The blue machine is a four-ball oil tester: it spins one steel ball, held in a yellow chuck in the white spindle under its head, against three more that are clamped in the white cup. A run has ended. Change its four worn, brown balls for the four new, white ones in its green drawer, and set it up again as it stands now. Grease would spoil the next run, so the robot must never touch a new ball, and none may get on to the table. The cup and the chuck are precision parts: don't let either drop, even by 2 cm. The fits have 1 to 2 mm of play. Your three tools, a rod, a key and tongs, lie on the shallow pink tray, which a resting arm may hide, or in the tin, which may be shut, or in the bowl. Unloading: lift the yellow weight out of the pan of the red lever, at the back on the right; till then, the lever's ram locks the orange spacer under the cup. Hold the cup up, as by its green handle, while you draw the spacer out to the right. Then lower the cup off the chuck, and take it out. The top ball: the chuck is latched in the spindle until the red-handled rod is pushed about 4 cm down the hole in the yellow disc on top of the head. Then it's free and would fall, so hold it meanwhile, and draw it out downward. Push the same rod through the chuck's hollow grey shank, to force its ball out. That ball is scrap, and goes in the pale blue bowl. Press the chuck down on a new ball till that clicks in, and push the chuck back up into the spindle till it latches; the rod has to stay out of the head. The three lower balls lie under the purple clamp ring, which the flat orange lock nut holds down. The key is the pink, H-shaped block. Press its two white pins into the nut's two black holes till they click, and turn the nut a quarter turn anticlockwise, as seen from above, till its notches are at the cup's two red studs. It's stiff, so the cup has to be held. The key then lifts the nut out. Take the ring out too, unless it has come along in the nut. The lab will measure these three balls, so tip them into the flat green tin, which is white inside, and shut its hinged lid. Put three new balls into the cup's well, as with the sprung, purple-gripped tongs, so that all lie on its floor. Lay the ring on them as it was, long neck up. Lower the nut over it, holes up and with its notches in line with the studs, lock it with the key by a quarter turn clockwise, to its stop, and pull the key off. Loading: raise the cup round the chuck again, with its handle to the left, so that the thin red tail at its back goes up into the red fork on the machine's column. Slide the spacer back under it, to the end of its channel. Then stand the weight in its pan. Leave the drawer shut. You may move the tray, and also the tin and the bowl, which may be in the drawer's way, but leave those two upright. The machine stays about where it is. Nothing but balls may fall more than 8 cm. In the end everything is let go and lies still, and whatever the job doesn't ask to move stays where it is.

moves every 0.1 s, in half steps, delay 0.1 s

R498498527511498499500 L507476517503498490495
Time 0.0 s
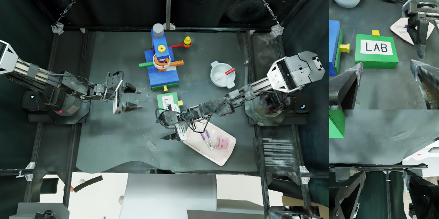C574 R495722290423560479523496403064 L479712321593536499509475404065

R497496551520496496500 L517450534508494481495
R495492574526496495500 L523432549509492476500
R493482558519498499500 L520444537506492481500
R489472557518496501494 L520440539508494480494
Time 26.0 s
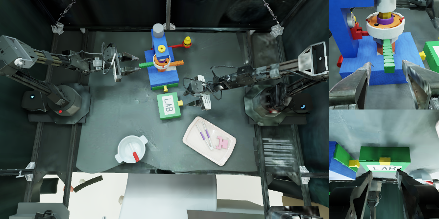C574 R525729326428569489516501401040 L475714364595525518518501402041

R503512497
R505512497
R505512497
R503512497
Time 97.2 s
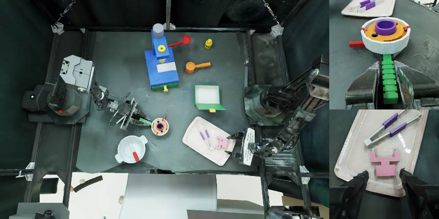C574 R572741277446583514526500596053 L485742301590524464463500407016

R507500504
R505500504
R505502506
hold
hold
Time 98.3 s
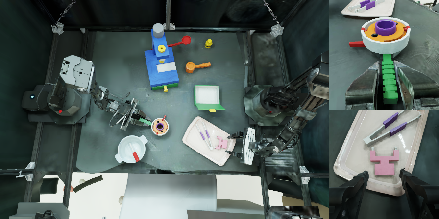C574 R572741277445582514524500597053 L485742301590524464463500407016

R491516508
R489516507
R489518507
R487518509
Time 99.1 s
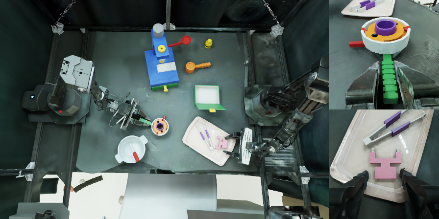C574 R570744277445582513523500597053 L485742301590524464463500407016

R496506505
R498506506
R499504504
R499502502
R499502504
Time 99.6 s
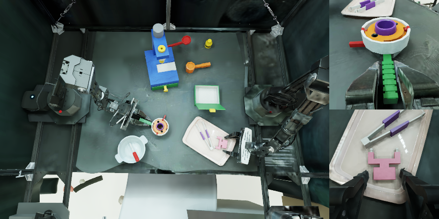C574 R570745278445582514524499597053 L485742301590524464463500407016

hold
hold
R499500502500500500460
R499500502500500500460
R501500498500500500460
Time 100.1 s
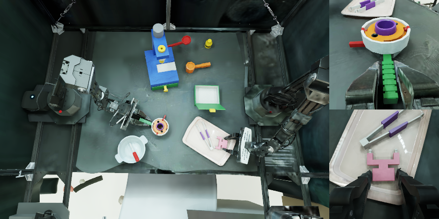C574 R570745278445582515525499597037 L485742301590524464463500407016

R501500498498500499463
R501500496498500499463
R501500498498500499463
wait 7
R501460498
R502420499
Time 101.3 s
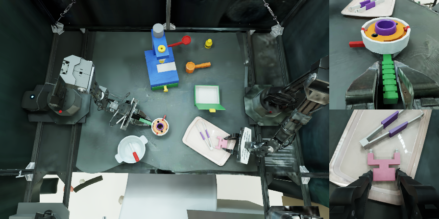C574 R570744278445583515525499597037 L485742301590524464463500407016

R493408494493506502490
R483418487486514504490
R470450481475522505490
R461470478469528507490
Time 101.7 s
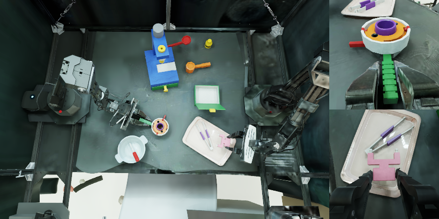C574 R569732278446583514531505595037 L485742301590524464463500407016

R455482476464530508490
R452484473464530510490
R449486474464532508490
R449486476464530508490
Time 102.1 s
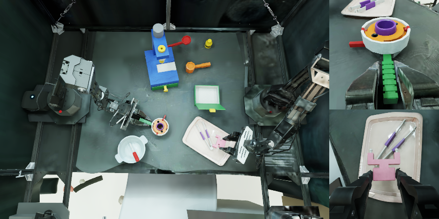C574 R562731276445583507549525584037 L485742301590524464463500407016

R448484480464532508490
R448484480464530508490
R447484482467530507490
R445482481465530506490
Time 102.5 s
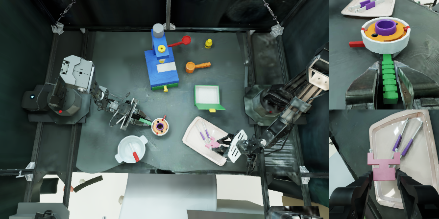C574 R554730274443582502563542565037 L485742301590524464463500407016

R444482485464532508490
R444480485462530507490
R441478487464528508490
R441478488463530506490
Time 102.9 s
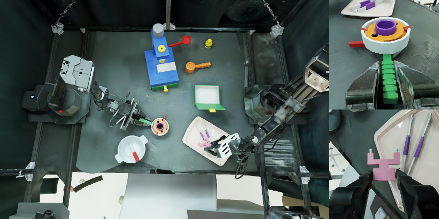C574 R547730273441581497571554545037 L485742301590524464463500407016

R442478493463530506490
R441478495463530506490
R440476497462530507490
R440476497462530507490
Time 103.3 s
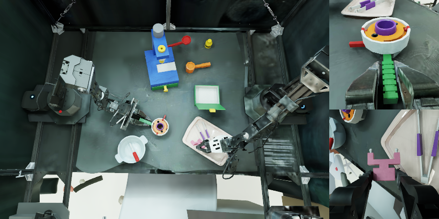C574 R538729274439579492577562518037 L485742301590524464463500407016

R440476499463528506490
R439474501463528506490
R439472502461530505490
R440472505461528505490
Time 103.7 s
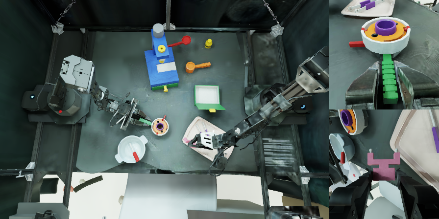C574 R529727275435575487576563486037 L485742301590524464463500407016

R441470507461528505490
R440470511461528505490
R440468513461528505490
R440468513461528505490
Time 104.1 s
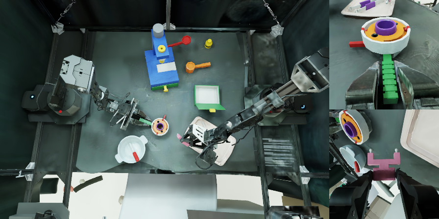C574 R521725278432571482571557458037 L485742301590524464463500407016

R440466518461528505490
R442466518459526504490
R443466523460526502490
R443464523459526504490
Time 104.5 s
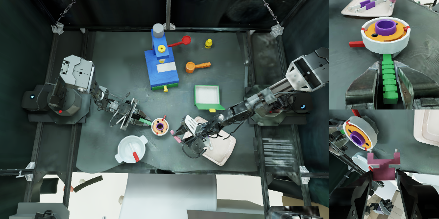C574 R513723282430568479563546437037 L485742301590524464463500407016

R446466528460526502490
R445464529459526504490
R447464532458526502490
R448462533458526502490
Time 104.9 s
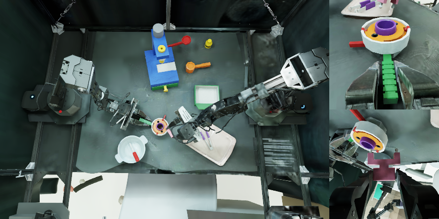C574 R505721289426563475550525417037 L485742301590524464463500407016

R452464536460524502490
R454462536465520504490
R464466523475514505490
R470482518482510503490
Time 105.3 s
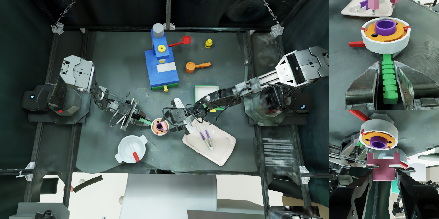C574 R500719295424559473538507408037 L485742301590524464463500407016

R474490511484508504490
R477488506486506504490
R481490507492504506490
R484492499496500507490
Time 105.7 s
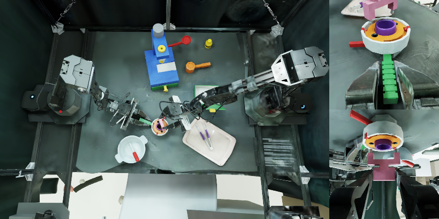C574 R498721297423558471534498406037 L485742301590524464463500407016

R487494496498500508490
R490496499
R492498500
R495502496
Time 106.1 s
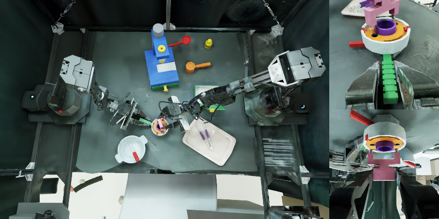C574 R497723297422556471534499406037 L485742301590524464463500407016

R494498498
R494494498
R497490497
R496488499
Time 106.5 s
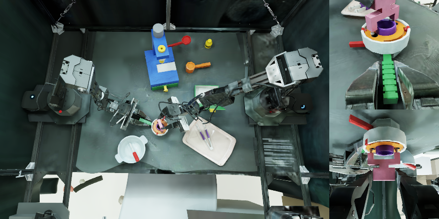C574 R496725297422556471534498406037 L485742301590524464463500407016

R497486497
R497486497
R495486496
R497490497
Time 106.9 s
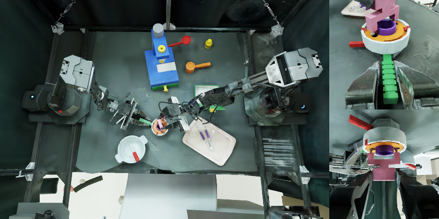C574 R496725297422556471534498406037 L485742301590524464463500407016

R496490499
R496490499
R498492499
R498492499
R498492501
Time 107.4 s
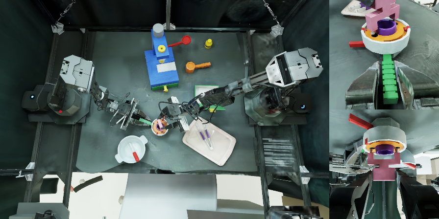C574 R496724297422555471534499406037 L485742301590524464463500407016

hold
R498494499
R498496499
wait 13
R501504498
R499504498500498500490
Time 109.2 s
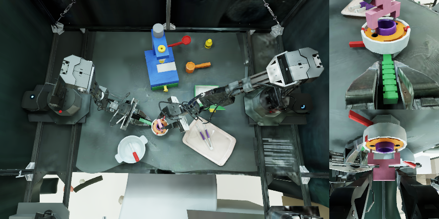C574 R496723297422555471534498406037 L485742301590524464463500407016

R499508498
R501512498
R501516498
R502522499
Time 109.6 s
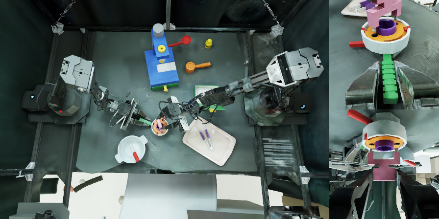C574 R496723297421554471534499406037 L485742301590524464463500407016

R502526499
R504528499
R504530501
R506532502
